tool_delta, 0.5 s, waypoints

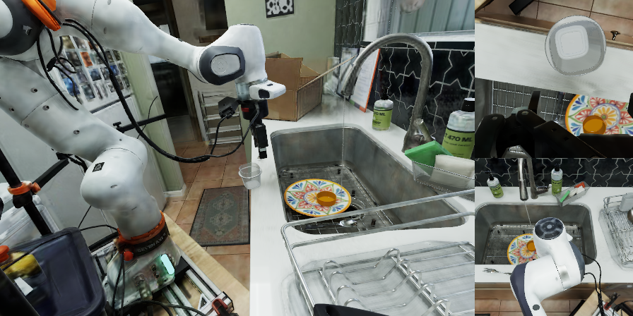R 30 304 651, 3 100 -1, -9 2 100, 88. Camera 659, -6 43 90, 99 14 0

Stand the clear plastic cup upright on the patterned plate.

R537492501499503502500
